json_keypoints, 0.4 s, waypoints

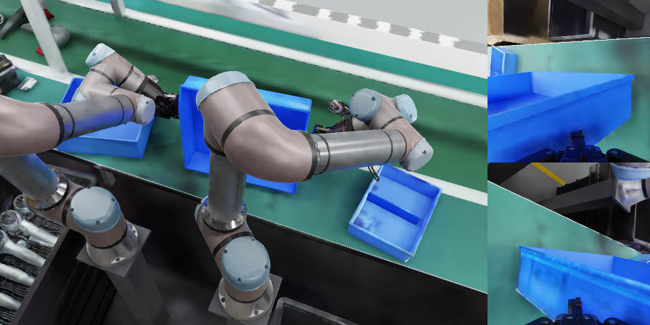R 412 -251 189, -11 71 -70, -15 68 72, 0. L 384 141 194, 14 -71 -69, -7 69 -72, 0. Camera -412 -361 1215, 55 21 -80, 36 -93 0
{"right": {"points": [425.8, -336.0, 272.3, 413.8, -257.7, 181.6, 410.8, -244.1, 195.9]}, "left": {"points": [367.3, 225.8, 276.9, 383.3, 148.0, 186.4, 384.7, 134.1, 200.8]}}

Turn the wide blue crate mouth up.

{"right": {"points": [431.2, -332.0, 270.2, 406.3, -254.0, 181.9, 410.8, -239.9, 195.3]}, "left": {"points": [369.0, 224.1, 277.2, 376.8, 144.0, 187.6, 386.1, 132.3, 201.0]}}
